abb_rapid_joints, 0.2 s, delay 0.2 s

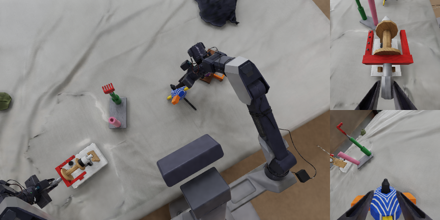R joints 5 127 -103 26 36 -21, 483 -198 104, 15 63 -76, 51 -71 -48, 45. L joints 36 119 -95 52 -37 119, 356 474 141, 9 -37 -92, -99 -14 -4, 21. Camera 222 29 1070, 19 -11 -98, -50 -87 0
T_ROB_R: MoveAbsJ [4.6,127.2,-103.3,26.3,35.5,-20.7], vmax, fine, tool0;
T_ROB_R: g_MoveTo 44.8;
T_ROB_L: MoveAbsJ [35.6,119.4,-95.0,52.3,-36.6,118.8], vmax, fine, tool0;
T_ROB_L: g_MoveTo 20.9;

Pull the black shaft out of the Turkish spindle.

T_ROB_R: g_MoveTo 44.4;
T_ROB_L: MoveAbsJ [35.3,119.6,-94.3,50.8,-36.6,118.3], vmax, fine, tool0;
T_ROB_L: g_MoveTo 0.0;
